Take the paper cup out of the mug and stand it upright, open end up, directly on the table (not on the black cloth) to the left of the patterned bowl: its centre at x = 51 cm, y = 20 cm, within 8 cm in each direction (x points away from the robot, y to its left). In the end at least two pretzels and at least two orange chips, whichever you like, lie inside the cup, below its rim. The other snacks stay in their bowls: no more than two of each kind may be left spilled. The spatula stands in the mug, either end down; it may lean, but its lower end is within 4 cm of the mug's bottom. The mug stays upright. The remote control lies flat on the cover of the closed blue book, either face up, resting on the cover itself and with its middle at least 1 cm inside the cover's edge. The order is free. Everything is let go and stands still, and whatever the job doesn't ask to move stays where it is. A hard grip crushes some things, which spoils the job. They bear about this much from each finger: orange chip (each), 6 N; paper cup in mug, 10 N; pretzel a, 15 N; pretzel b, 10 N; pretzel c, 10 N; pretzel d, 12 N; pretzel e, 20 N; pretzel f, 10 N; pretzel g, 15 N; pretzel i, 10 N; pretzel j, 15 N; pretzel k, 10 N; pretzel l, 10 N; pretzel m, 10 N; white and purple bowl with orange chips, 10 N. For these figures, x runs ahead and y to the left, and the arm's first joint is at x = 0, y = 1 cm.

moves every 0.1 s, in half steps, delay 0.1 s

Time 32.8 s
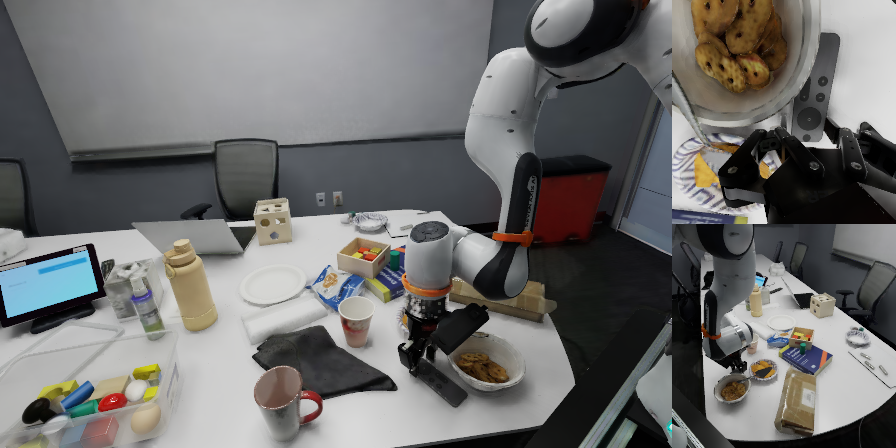C524 R537656386501600500421501439056e590493389

hold
hold
R497498499
R497498499
R497498499
R497498499
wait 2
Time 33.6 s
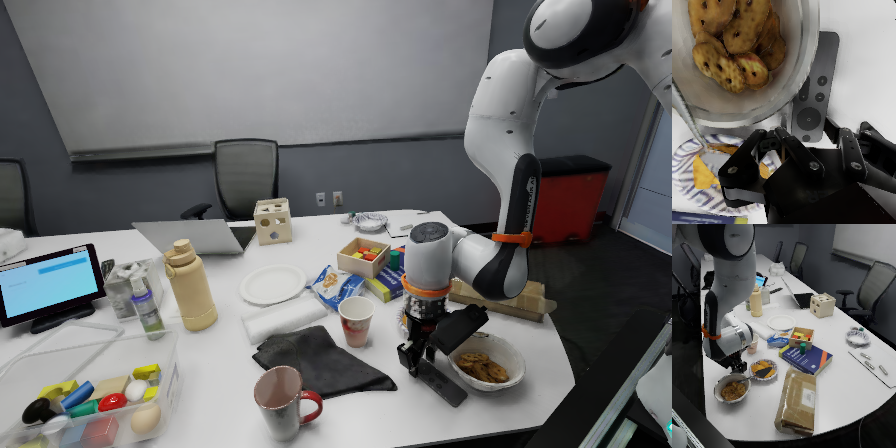C524 R537656386501600500420501440056e590493389

hold
hold
hold
hold
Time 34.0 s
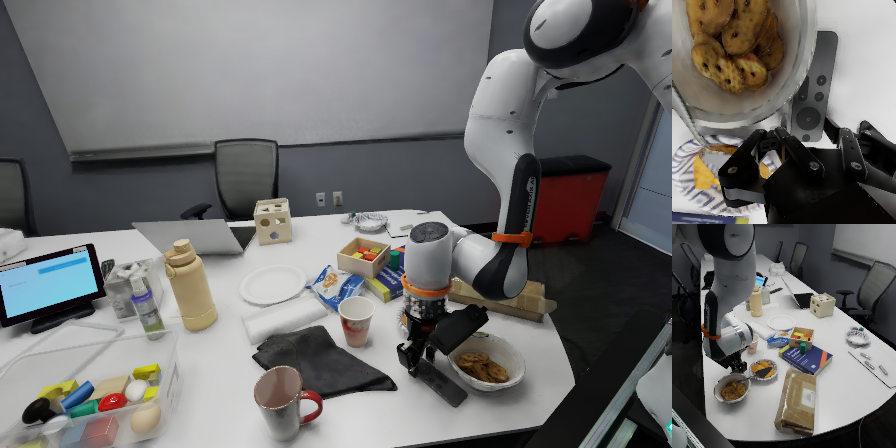C524 R537656386501600500419500441056e590493389

hold
hold
R500498500502500499460
R500498500502500499460
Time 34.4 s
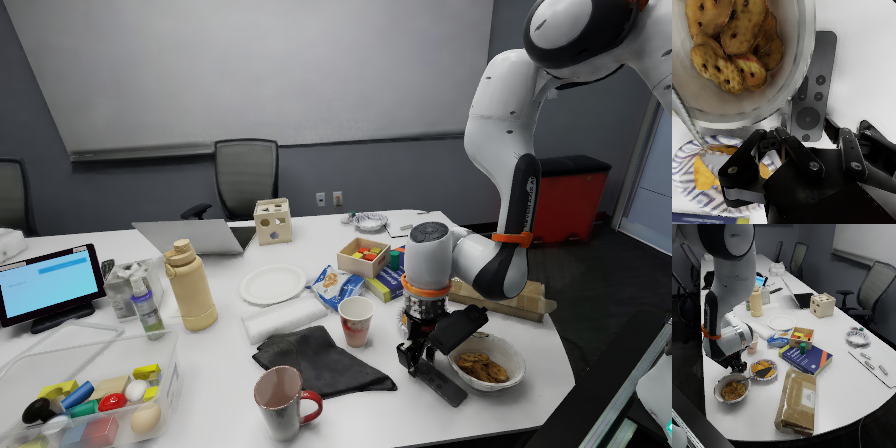C524 R537656386501600500419500441054e590493389

R500498500502500499460
R502494499500500500460
R503494498500500500460
R503494498500500500460
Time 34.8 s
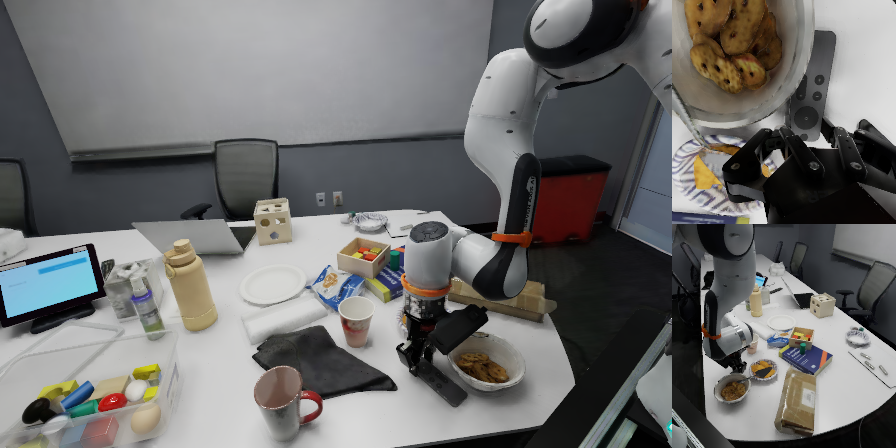C524 R537656386500600500419500441046e590493389

R504494499
R504494499
R504494499
R504494499
R504494499
R504494499
R502490499
R498484497
R488466496
R479446495
R475418495
R481398501502494496490
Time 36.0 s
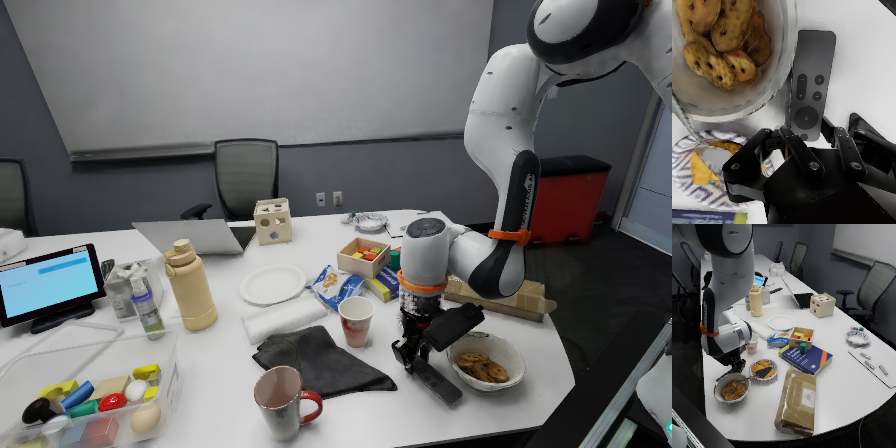C524 R532651386498600498418497443046e591489387

R495382518504494495490
R507372532504494492490
R524378556504494492490
R535386573504494492490
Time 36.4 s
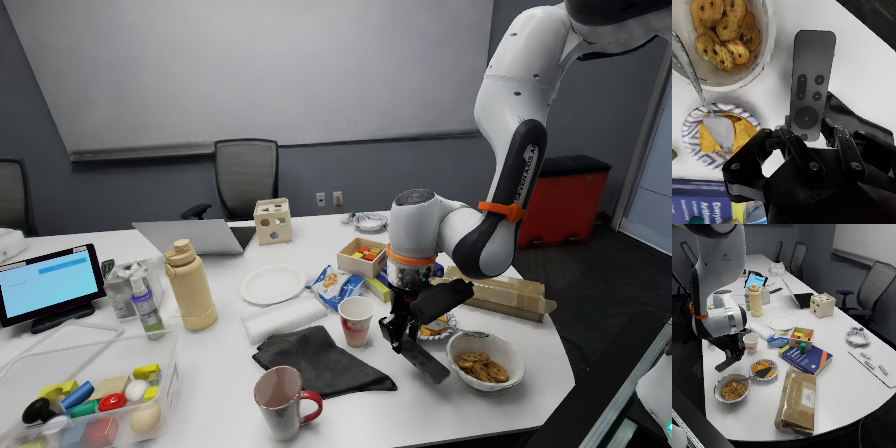C524 R527635390497600499418497443046e598480381

R543418584503496493490
R546444588501496494490
R540466579500498493490
R534482578498498494490
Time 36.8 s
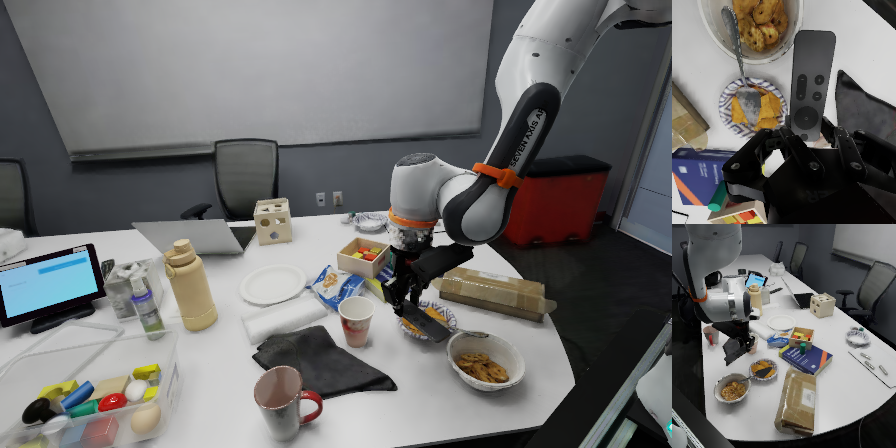C524 R532624404498600501417499444046e606474377

R525490582
R519494589498498497490
R512498567
R510506568493500497490
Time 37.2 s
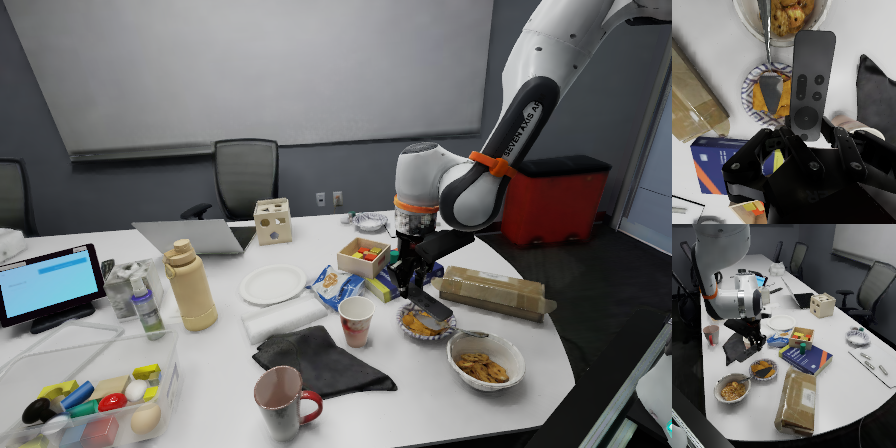C524 R537622416499600503416501446046e609474378

R511510573493500497490
R514510585493500497490
R510510568494498499490
R510512571494500499490
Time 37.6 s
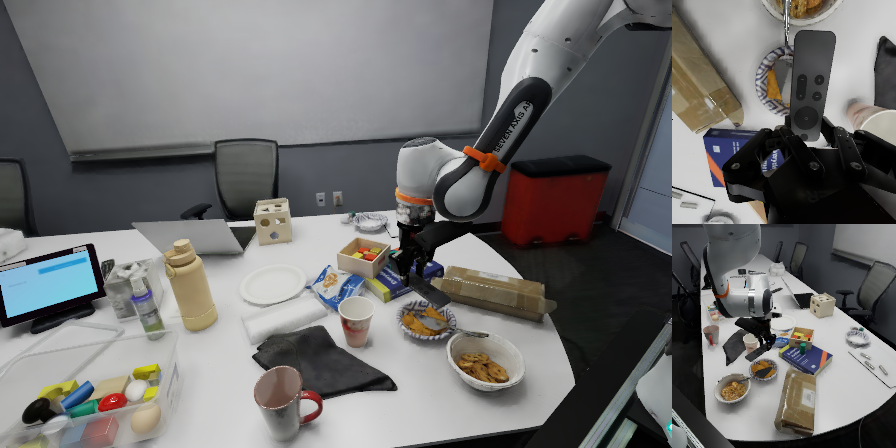C524 R539622427500600503415502447046e611476381

R512512574493500497490
R513510586493500497490
R508510568492498498490
R510512571493500500490
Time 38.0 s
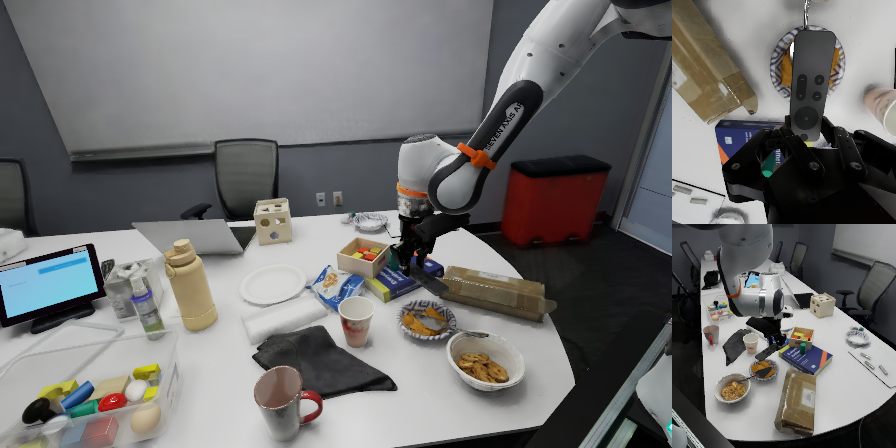C524 R542622438500600503414502449046e613479385

R510512575493500500490
R516512586493500500490
R510512568493498500490
R510512571492500498490
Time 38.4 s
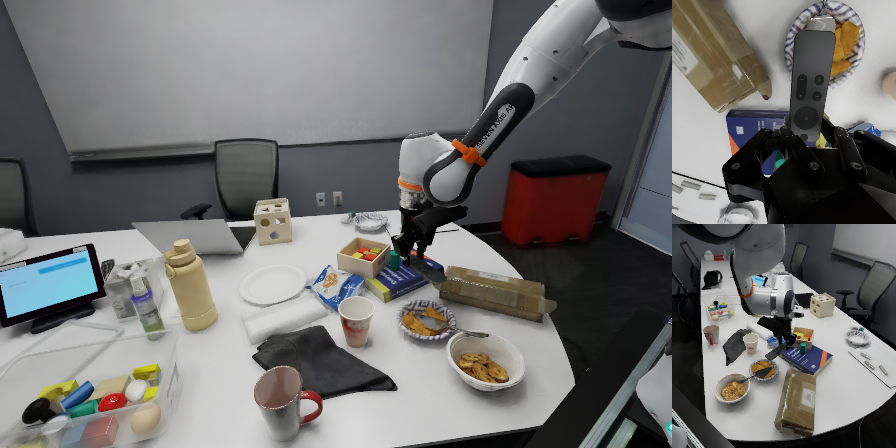C524 R545623449500600504413502451046e614483389

R509514574492500498490
R513512586492500498490
R508512568493498500490
R510516571493498500490
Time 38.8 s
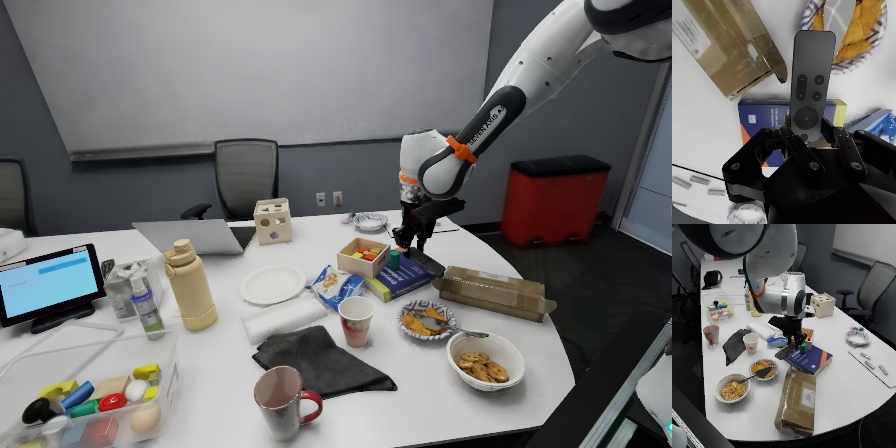C524 R548623461500600503412502453046e615487393

R510520575493500500490
R513520586493500500490
R508518565493500500490
R506528566493498500490
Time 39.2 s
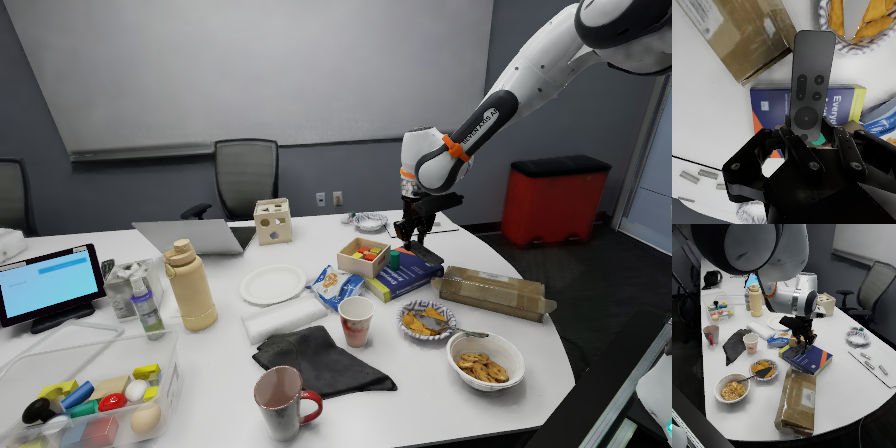C524 R550624472500600504411502455046e616492396

R504536570492498498490
R507542578492498498490
R502538559492496498490
R498542554493496500490
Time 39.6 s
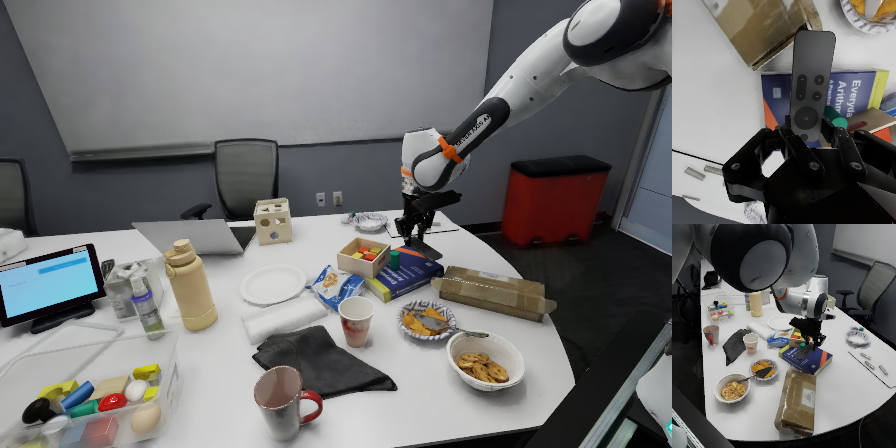C524 R552627482500600503410502456046e615498401

R497542546493496500490
R498540543494496499490
R500536539493496497490
R500532532493496497490
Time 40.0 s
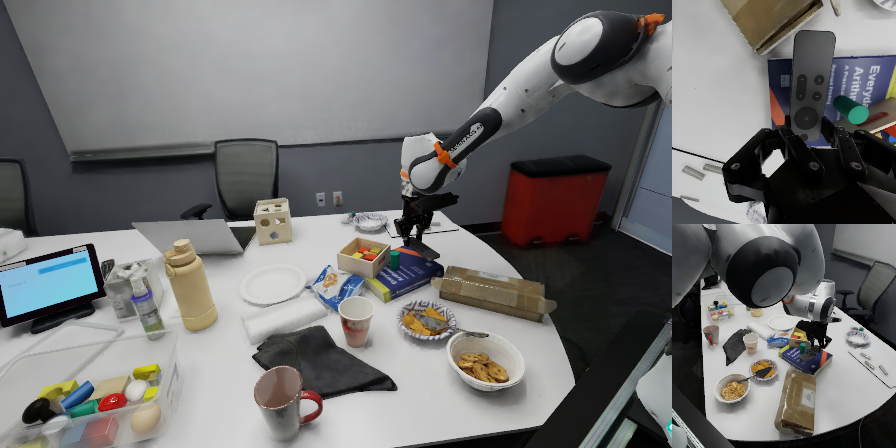C524 R553631488500600503410501456046e615505404

R499528527492496498490
R499526523493496500490
R501524519493496500490
R501524516494496499490
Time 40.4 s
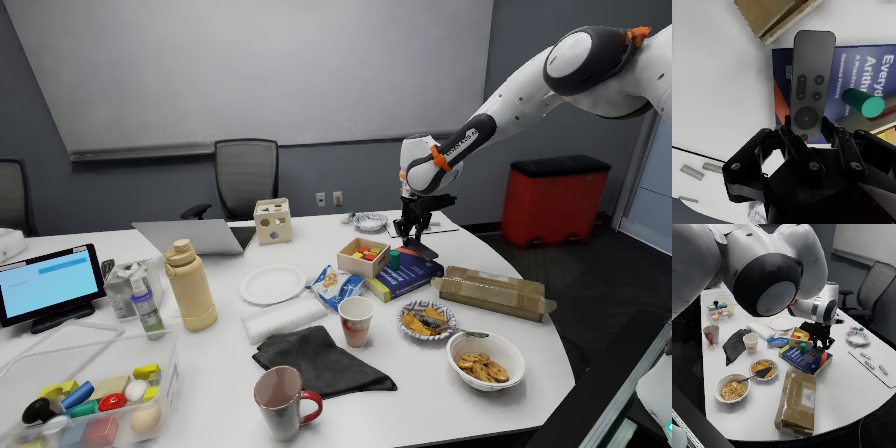C524 R553633492500600503410501456046e614509405

R500524514493496497490
R501522512493496497490
R499518506493496497490
R499516503493496497490
